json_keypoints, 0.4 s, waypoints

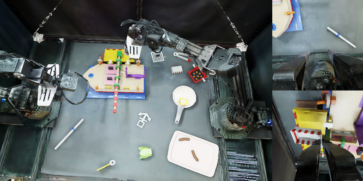R 267 46 143, 7 24 -97, -100 -5 -8, 1. L 9 277 236, 0 -17 -99, -100 0 0, 38. Camera -208 -18 899, 35 2 -94, 6 -100 0
{"right": {"points": [259.1, 16.8, 259.4, 277.6, 46.2, 144.1, 256.8, 45.1, 142.4]}, "left": {"points": [9.3, 297.3, 353.7, -19.9, 276.9, 235.6, 37.7, 276.7, 235.4]}}

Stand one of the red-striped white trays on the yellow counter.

{"right": {"points": [261.8, 15.7, 248.8, 281.1, 48.1, 134.5, 261.2, 47.3, 132.6]}, "left": {"points": [9.3, 297.4, 353.6, -20.1, 277.0, 235.5, 37.9, 276.8, 235.3]}}
